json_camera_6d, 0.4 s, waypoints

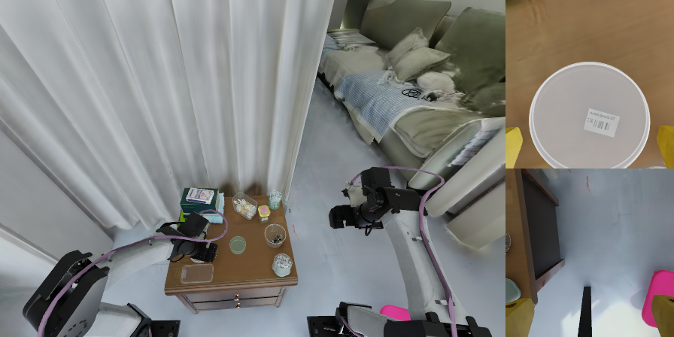R 306 169 670, -1 41 91, 100 -1 2, 82. L -203 307 798, 6 43 90, 97 18 -15, 94. Camera 822, 2 -70 -71
{"right": {"position": [0.306, 0.169, 0.670], "rotation": [-0.014, -0.914, 0.407, 1.000, -0.007, 0.018], "gripper": 0.082}, "left": {"position": [-0.203, 0.307, 0.798], "rotation": [0.231, -0.886, 0.403, 0.971, 0.183, -0.154], "gripper": 0.094}}

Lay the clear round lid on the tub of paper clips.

{"right": {"position": [0.307, 0.155, 0.670], "rotation": [-0.015, -0.942, 0.335, 1.000, -0.007, 0.026], "gripper": 0.082}, "left": {"position": [-0.203, 0.307, 0.798], "rotation": [0.227, -0.885, 0.406, 0.972, 0.180, -0.152], "gripper": 0.094}}
